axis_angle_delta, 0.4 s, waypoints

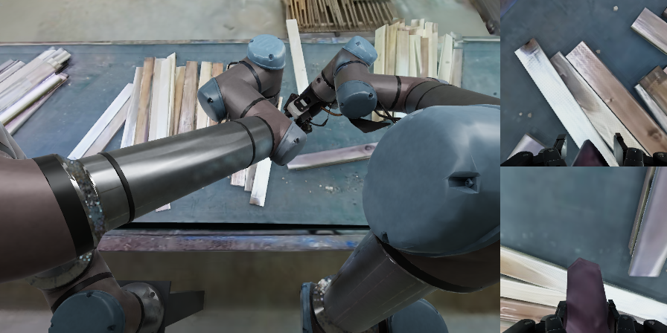R 526 -102 101, -11 49 -87, -98 -21 0, 45. L 479 -28 123, 0 0 -100, 70 72 -1, 54. Camera 71 -3 767, 43 1 -90, 1 -100 -1

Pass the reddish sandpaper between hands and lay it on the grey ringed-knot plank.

right position: 0.0 0.0 0.0; rotation: -0.64 -0.69 -0.35 0.1; gripper: 0.5
left position: -0.8 0.8 0.8; rotation: 0.69 0.13 -0.71 0.2; gripper: 5.4
